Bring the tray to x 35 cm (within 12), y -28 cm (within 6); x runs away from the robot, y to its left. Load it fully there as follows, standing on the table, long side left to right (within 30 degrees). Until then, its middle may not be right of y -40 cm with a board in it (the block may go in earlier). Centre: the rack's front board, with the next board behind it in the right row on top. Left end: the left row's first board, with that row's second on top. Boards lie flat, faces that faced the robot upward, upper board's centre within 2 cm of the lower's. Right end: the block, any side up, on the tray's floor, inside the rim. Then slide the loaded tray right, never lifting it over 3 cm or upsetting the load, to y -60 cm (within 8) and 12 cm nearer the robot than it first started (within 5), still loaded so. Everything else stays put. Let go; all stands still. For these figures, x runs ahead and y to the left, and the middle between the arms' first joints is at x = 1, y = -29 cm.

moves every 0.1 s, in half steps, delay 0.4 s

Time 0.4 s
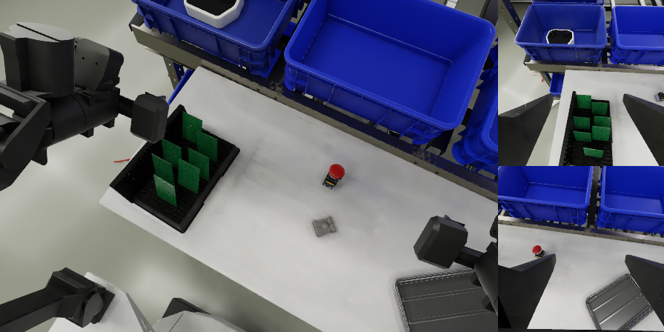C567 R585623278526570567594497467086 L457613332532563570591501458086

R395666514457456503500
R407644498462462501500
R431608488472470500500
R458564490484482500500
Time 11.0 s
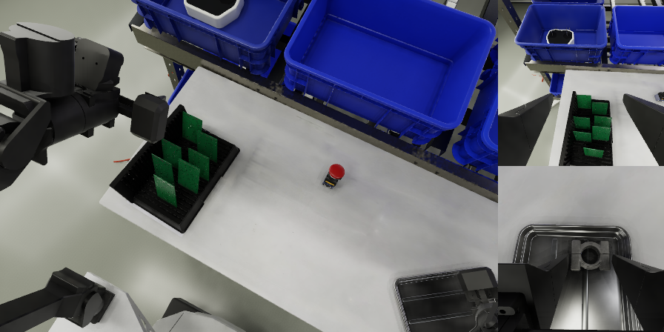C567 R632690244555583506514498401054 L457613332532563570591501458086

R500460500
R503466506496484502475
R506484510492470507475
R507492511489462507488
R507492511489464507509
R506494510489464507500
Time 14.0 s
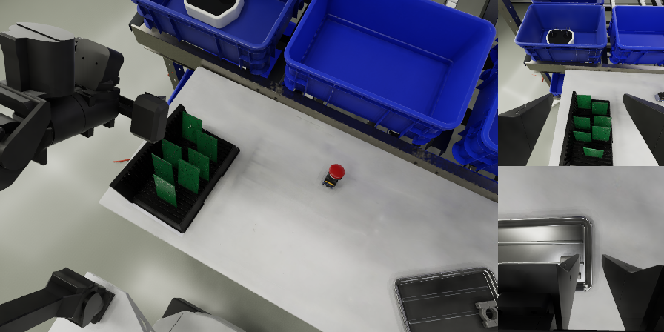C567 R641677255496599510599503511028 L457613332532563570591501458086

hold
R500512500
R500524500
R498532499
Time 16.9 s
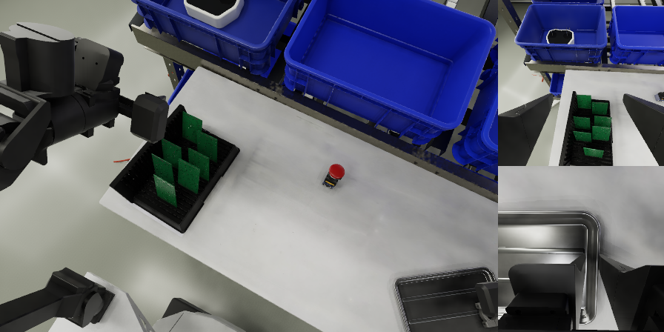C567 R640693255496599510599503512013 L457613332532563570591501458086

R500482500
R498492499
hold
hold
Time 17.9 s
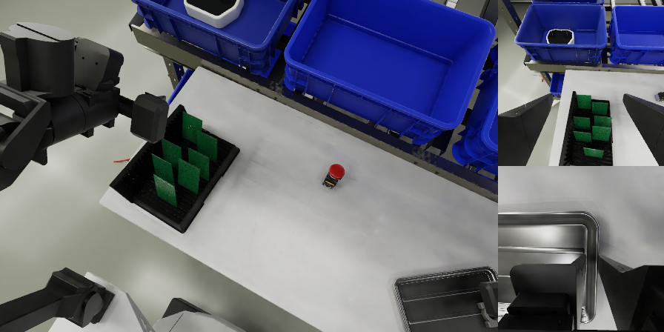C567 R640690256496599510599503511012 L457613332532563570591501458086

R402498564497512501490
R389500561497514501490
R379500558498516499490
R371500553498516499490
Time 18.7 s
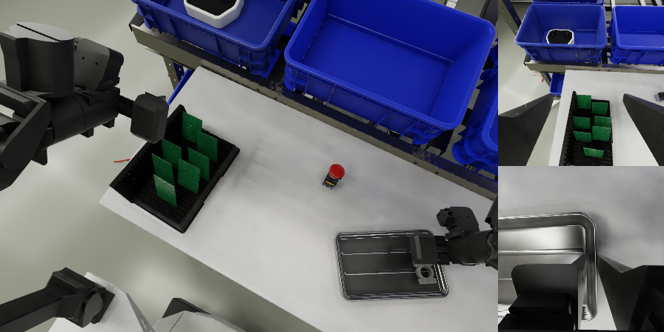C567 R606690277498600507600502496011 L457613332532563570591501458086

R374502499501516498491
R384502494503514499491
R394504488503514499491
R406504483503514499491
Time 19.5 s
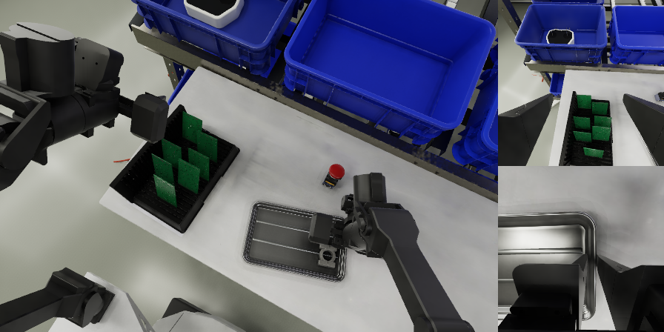C567 R556690282503600508597499474009 L457613332532563570591501458086

R491500495
hold
hold
hold
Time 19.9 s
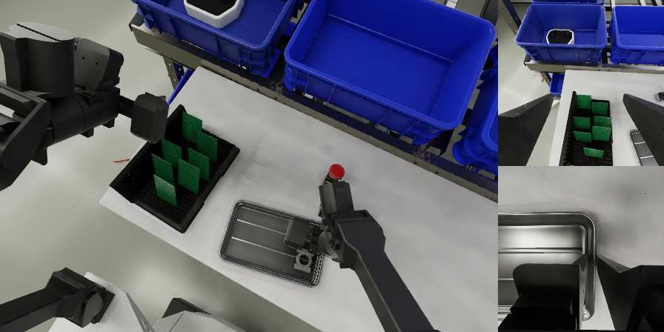C567 R545690279504599509595499469009 L457613332532563570591501458086

hold
R501508498
R499512497
R501508498498502499518
R500504500498502499518
R501502498498500499516
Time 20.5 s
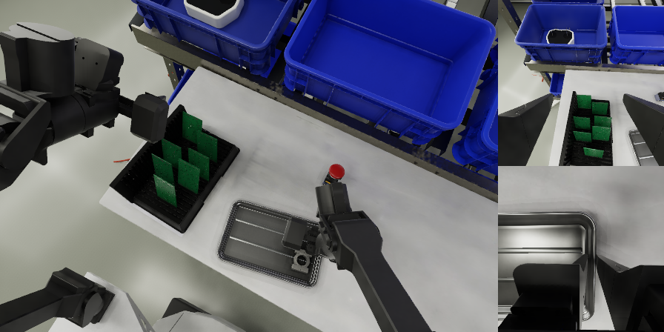C567 R544690279504599510595499469009 L457613332532563570591501458086

hold
hold
hold
hold
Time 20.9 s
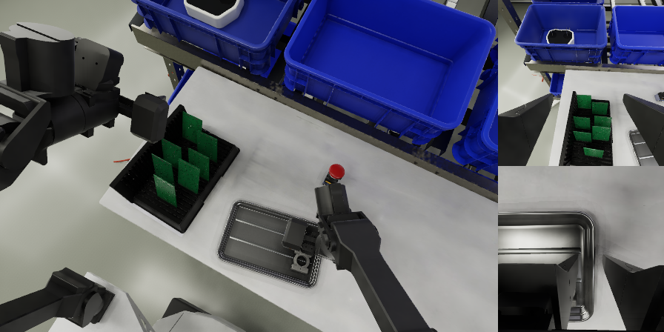C567 R544692279505599509595498468028 L457613332532563570591501458086

hold
R499480502
R500460500
R521440480515494497540
R544434456530490492540
R556430447535488490539
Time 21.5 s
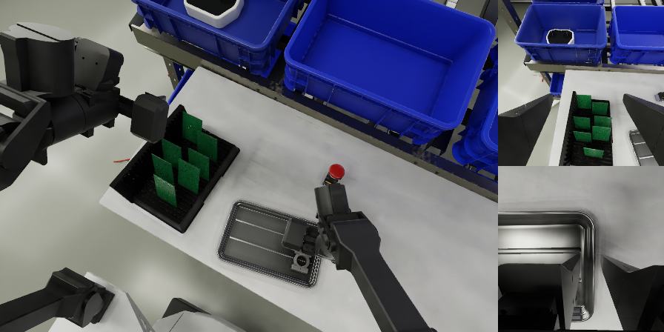C567 R544691279505599509595498468025 L457613332532563570591501458086

R554428446535488490517
R553430443535488490500
R553432443535488490500
R531458467521494496500
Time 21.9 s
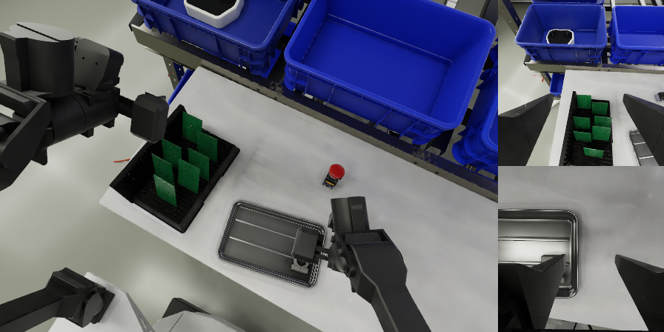C567 R548681274506598518596499471061 L457613332532563570591501458086

R508486491507498500500
hold
hold
hold
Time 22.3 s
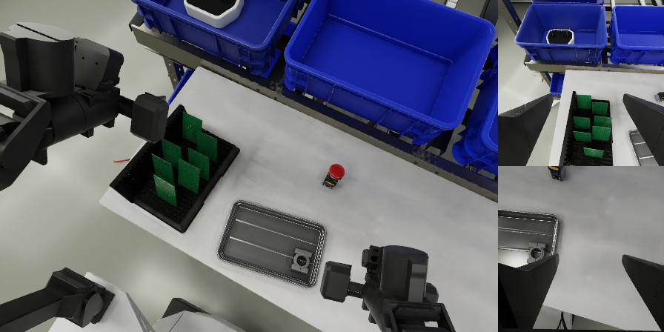C567 R559667263510590542598499478078 L457613332532563570591501458086

L499506497
L500524493497502501500
L500550484495504501500
L499574474494506503500
L498592464491508504500
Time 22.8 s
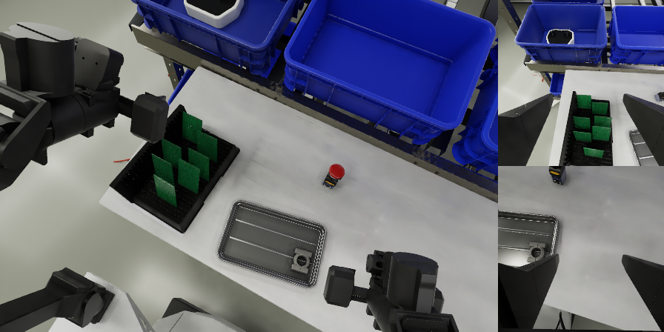C567 R560665262510589545598499479078 L457613332532563570591501458086

L494606458491510504500
L494616450488510505500
L491618447488510505500
L490614446491508504500
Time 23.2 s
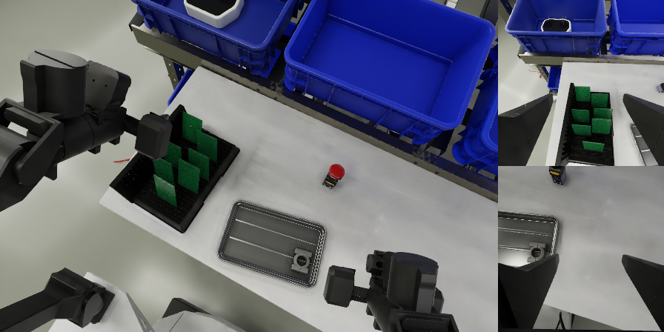C567 R560665262510589545598499479078 L456624328532567567590501456086

L489608447492508502500
L490592453492508502500
L491570463494506503500
L495542476
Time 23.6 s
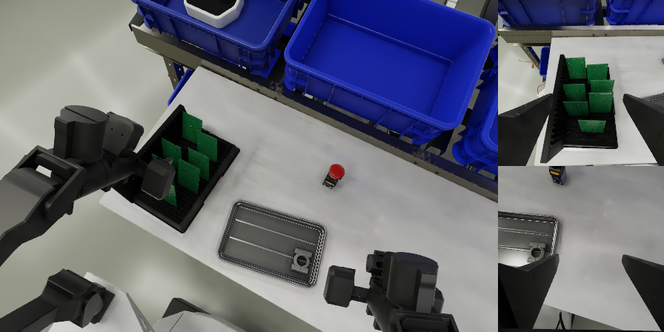C567 R560665262510589545598499479078 L455647318534573559586500450086

L498516492
hold
hold
hold
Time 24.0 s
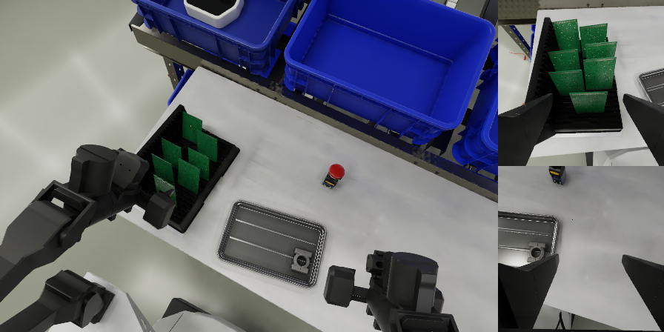C567 R560665262510589545598499479078 L452664309536576554584499446086

hold
L504508505499500497485
L507520508499502497485
L507528511
L507528511500500500505
L509528512
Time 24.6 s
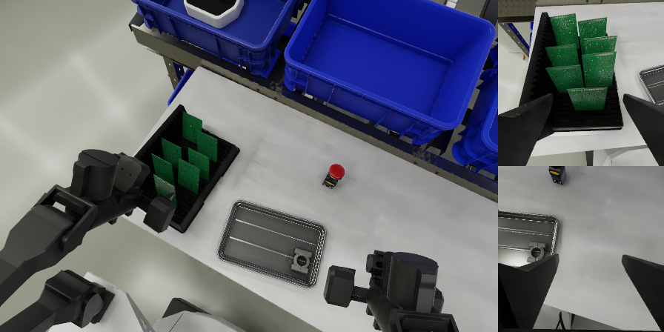C567 R560665262510589545598499479078 L452665309536576554584499446081

L507520508
L502512504
L501510503
L501508503497500501480
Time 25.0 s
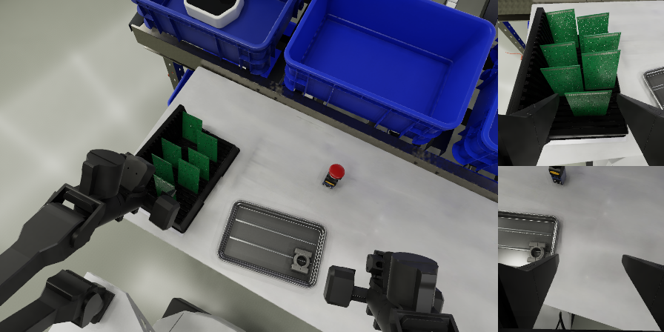C567 R560665262510589545598499479078 L454670311537576554584498445071

L500504500499500502480
L498500499500500500491
L500502500500500500493
L500502500500500500493
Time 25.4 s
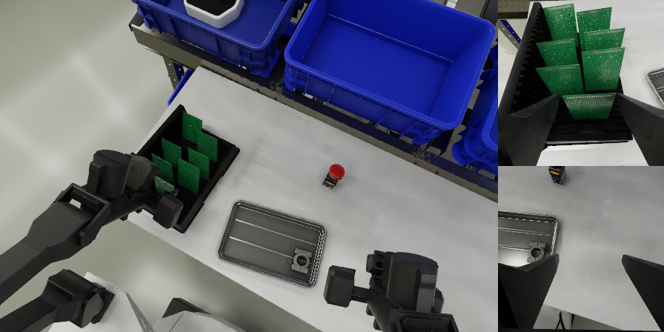C567 R560665262510589545598499479078 L455672312537576554584498445066

L498502499500500500493
L501490503
L502474508
L500434507
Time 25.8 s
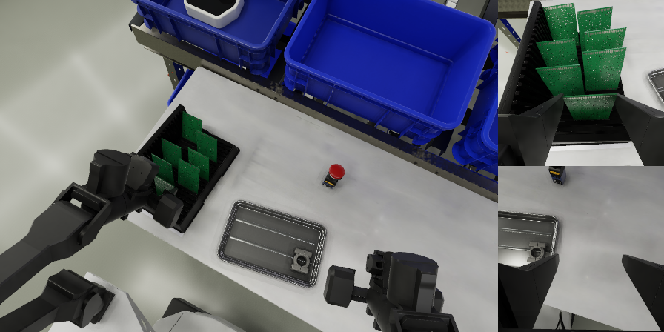C567 R560665262510589545598499479078 L455672312537576554584498445059

L500402504
L499430502
L500476500
hold
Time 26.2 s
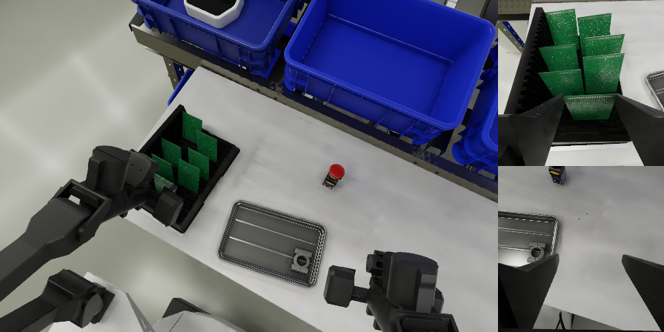C567 R560665262510589545598499479078 L455669313537576554584498445058

hold
hold
hold
L503500502497500501490
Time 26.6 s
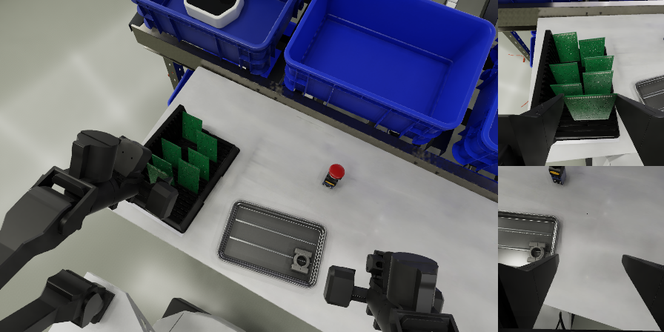C567 R560665262510589545598499479078 L455658313537576554584498445058

L512496502494500499490
L524492502487500499490
L537490503482502499504
L551492504477502501500
L563494503471502502500
L573494500468502504490
L582500498467502506490
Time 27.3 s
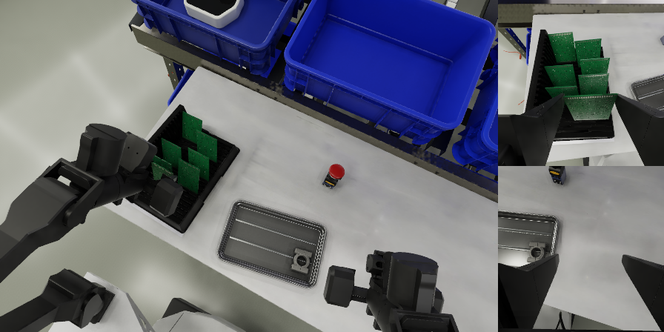C567 R560665262510589545598499479078 L458657314537579549583495445057

L589508493465500510490
L595514487463498513504
L598524478463498516500
L598532469464498519500
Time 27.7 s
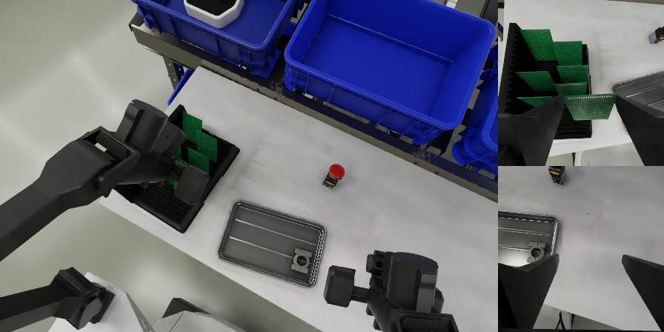C567 R560665262510589545598499479078 L471656314535588532583486446058

L594540461467498522490
L589544454470498524490
L583550448474496525504
L572552442478496527500
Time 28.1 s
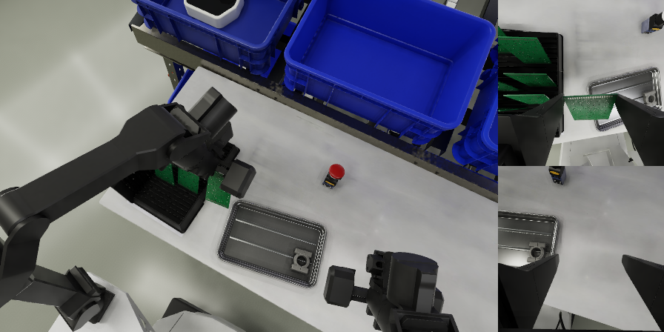C567 R560665262510589545598499479078 L490660311526596509585482451058

L561552442481496526500
L549548443484498523490
L538544450488498521490
L529538457492498518490
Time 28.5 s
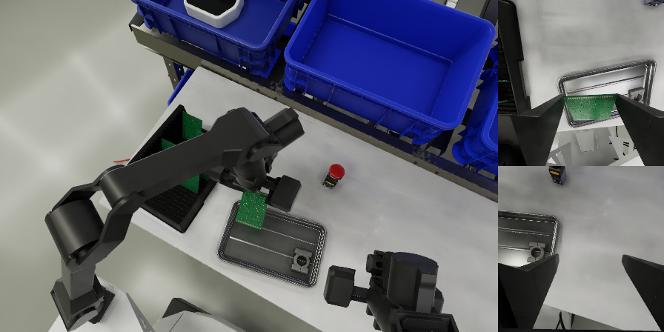C567 R560665262510589545598499479078 L508669301509599490589488456058

L519528467494498515504
L511516481498498508500
L504504493
L501500498500500500490
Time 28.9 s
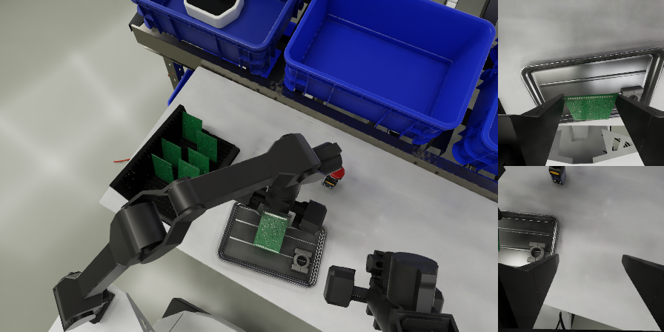C567 R560665262510589545598499479078 L517679291493598481591498458057

hold
hold
L500500500500500500504
hold
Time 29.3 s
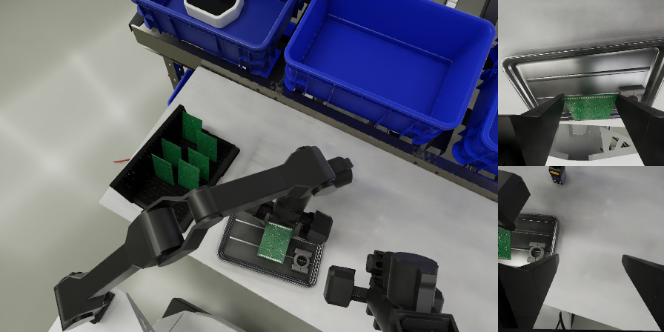C567 R560665262510589545598499479078 L519682287488597479591502459058

hold
L507508500499500502490
L515518497500498504490
L514516499
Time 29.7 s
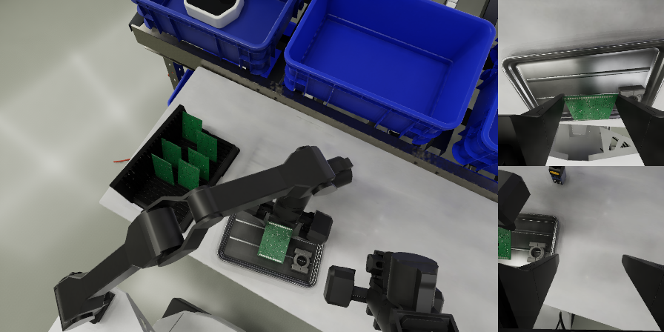C567 R560665262510589545598499479078 L519682287488597479591502459057

L504518500500500504504
L502522501497500505500
L500520500
L500514500500500500490
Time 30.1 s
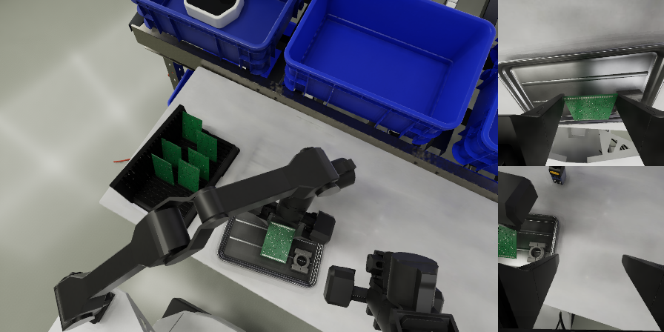C567 R560665262510589545598499479078 L521684287487597479591503459057

L500506500501500498514
L502502501500500500508
hold
L500500500500500500495
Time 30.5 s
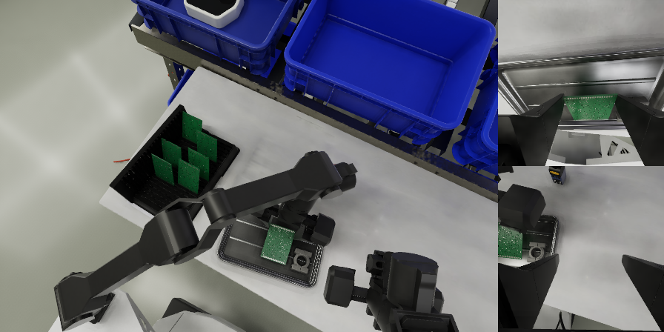C567 R560665262510589545598499479078 L521688287484596478591506460058

L500500500500500500505
hold
hold
hold
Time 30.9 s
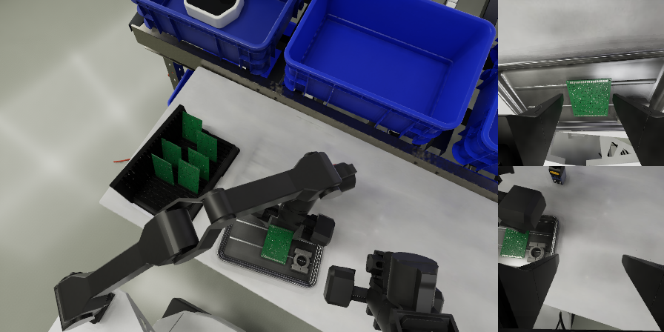C567 R560665262510589545598499479078 L521688287484596478591505460064

L500480500501500494500
L500460500504500489500
L472450512507516488461
L447452525506532490461
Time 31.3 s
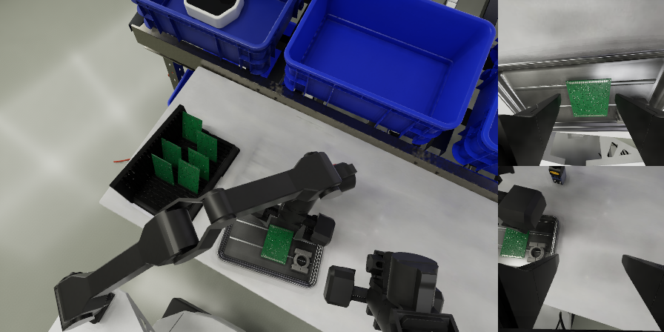C567 R560665262510589545598499479078 L521688287485596478591505460066

L431456532507540492477
L433454529508540491500
L436452528506540490507
L435454530508540491500
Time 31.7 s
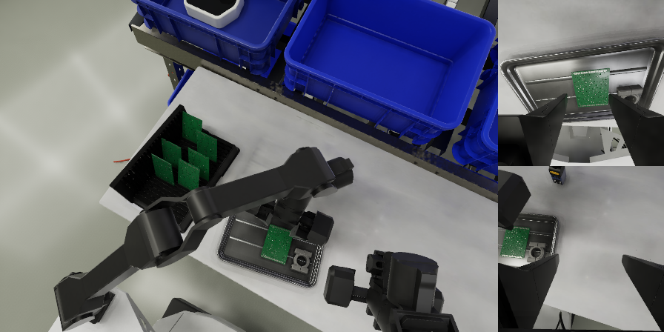C567 R560665262510589545598499479078 L518681288490598481589500454040

L435454530508538491500
L433454529507538492500
L433454529505540491500
L432452530508540491500
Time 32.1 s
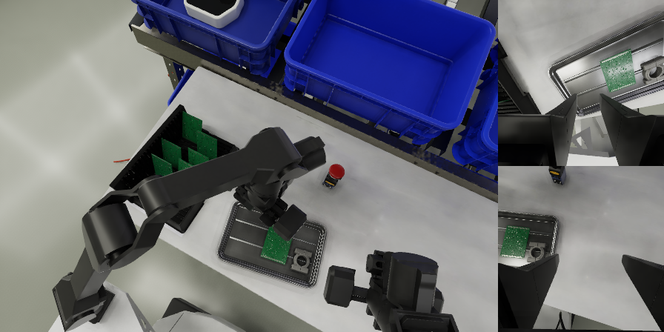C567 R560665262510589545598499479078 L506672293492599486574497433027

L433452529508540491500
L433454529508538491500
L434454527507540492500
L434454527507540492500
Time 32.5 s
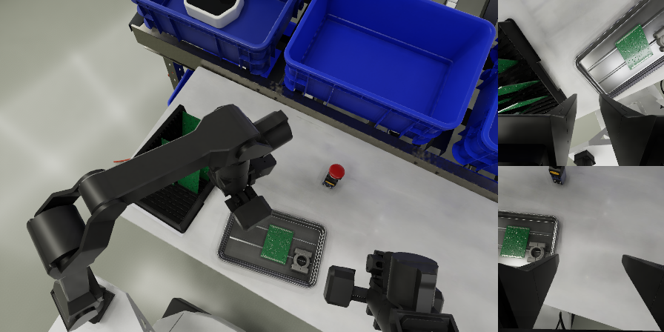C567 R560665262510589545598499479078 L491662300496600492550495414027

L433452529505540491500
L433452529506540490500
L461472517504524493500
L488490505501508498500
